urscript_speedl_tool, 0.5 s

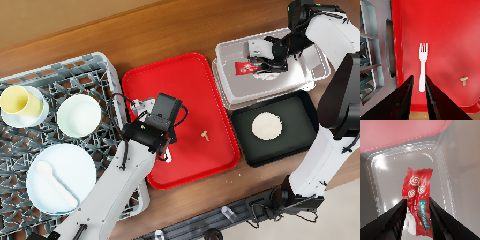R 241 695 336, -39 92 -2, -4 0 100, 40. L -75 672 114, -8 97 24, 94 -1 33, 25. Camera 751, -1 97 22, 100 1 0

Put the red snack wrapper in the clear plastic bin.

speedl(in_tool([-0.002, 0.000, 0.000, 0.00, 0.01, 0.00]), a=5) # right
rq_move(160) # right
speedl(in_tool([-0.001, 0.002, 0.001, 0.00, 0.00, 0.00]), a=5) # left
rq_move(187) # left
